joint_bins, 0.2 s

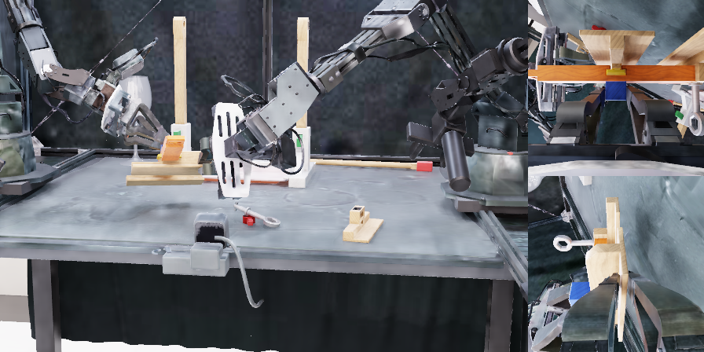R joints 38 41 -9 111 -80 38, -144 38 90, 74 54 -40, -39 -14 -91, 4. L joints -41 -4 56 -75 -44 15, -124 111 125, 10 -88 -46, 86 31 -41, 24. Camera -1398 -212 321, 97 12 -19, 12 -99 1

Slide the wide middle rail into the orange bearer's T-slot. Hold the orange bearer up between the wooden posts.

128 130 124 128 129 127 0 128 128 128 128 128 128 0
